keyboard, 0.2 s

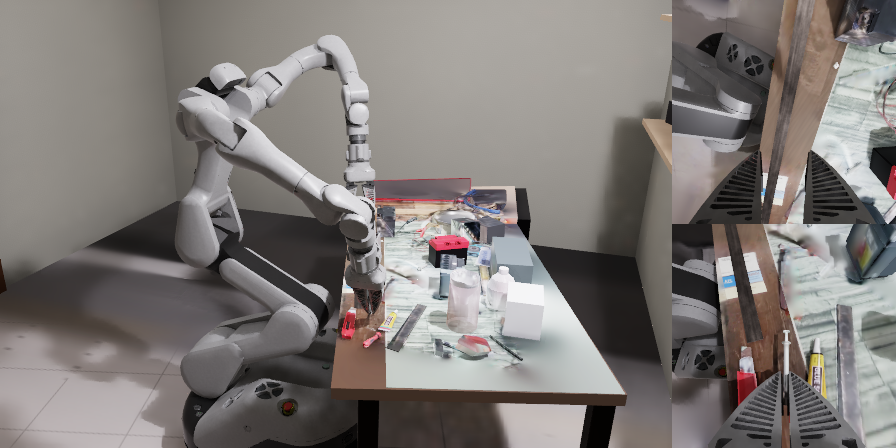R 94 770 1450, 13 91 39, 95 0 -30, 6. L 82 671 1916, 4 96 -26, 99 0 15, 60. Camera 815, 0 34 94, 100 0 0

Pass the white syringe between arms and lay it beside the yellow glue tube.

R> f5 s4 x6 L> a1 r2 w5
